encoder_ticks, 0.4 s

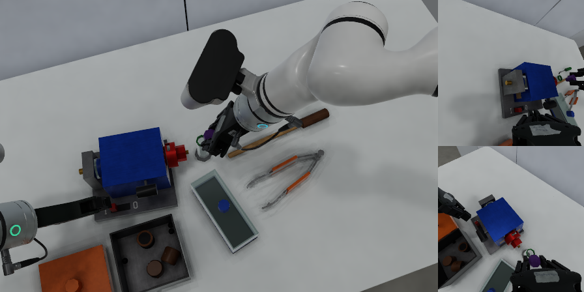R joints 61 99 -134 -63 -114 -52 180, 434 -19 94, 27 33 -91, 76 -65 0, 21. L joints -27 -88 112 62 -93 -58 12, 382 177 75, 21 -56 -80, -17 -83 53, 0. Camera 170 53 679, 38 -12 -92, -30 -95 0
2747,3174,518,1329,749,1452,4096,21,1746,1049,3323,2750,991,1384,2190,0

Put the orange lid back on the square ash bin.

2767,3192,523,1369,754,1456,4086,11,1780,1149,3349,2893,1045,1306,2505,42
